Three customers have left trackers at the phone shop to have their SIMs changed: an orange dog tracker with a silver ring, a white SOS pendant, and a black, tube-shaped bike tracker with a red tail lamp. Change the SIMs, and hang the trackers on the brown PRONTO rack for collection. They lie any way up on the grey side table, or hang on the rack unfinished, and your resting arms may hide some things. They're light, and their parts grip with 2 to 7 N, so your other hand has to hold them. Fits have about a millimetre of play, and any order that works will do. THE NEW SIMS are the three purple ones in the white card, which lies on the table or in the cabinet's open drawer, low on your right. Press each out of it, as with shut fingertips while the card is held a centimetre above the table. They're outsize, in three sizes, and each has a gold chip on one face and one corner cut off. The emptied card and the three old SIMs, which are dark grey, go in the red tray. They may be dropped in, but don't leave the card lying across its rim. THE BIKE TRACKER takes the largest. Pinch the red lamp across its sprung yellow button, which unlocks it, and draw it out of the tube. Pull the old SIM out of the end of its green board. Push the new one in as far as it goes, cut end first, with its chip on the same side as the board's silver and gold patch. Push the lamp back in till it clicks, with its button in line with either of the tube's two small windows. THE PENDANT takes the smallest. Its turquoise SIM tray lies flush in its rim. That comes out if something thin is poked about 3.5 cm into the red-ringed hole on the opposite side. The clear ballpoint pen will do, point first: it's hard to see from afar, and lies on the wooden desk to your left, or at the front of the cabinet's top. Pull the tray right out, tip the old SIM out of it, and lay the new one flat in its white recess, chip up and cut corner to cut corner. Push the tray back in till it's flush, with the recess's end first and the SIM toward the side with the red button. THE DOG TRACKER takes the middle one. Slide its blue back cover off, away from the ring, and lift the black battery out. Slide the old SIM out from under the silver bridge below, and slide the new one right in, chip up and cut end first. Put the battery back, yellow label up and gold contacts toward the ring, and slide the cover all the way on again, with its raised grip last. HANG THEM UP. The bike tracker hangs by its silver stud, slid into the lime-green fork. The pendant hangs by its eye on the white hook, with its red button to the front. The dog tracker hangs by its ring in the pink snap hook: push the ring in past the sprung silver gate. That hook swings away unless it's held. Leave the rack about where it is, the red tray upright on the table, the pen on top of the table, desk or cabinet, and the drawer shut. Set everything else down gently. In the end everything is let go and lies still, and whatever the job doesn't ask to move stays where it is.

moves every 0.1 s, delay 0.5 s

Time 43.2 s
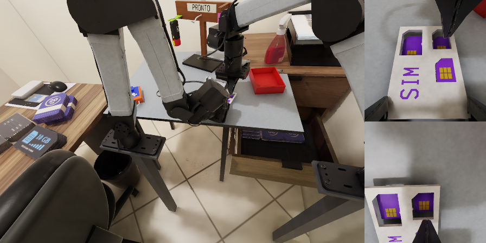C547 R535608375501600494583495445000 L522613364546554570583501445067

R495503498498500505500
R497506497497500504500
R499507496497501503500
R499507497497501503500
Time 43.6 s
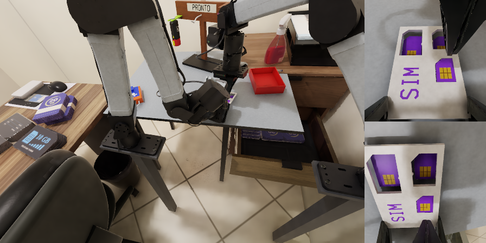C547 R530606369492598480584496445000 L522613364546554570583501445067

R502504499498501502500
R505502501499501501500
R504500502
R503499502
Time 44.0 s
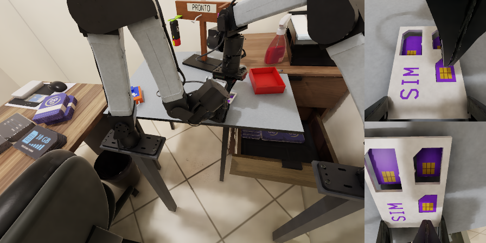C547 R529607368489597479584497445000 L522613364546554570583501445067

R502498502
R501498501
R501498501
R501498501
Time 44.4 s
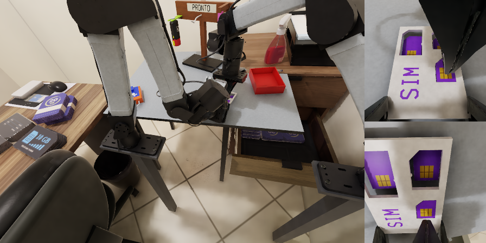C547 R529609367490597478584497445000 L522613364546554570583501445067

R501498501
R502498502
R502499502
R501498501
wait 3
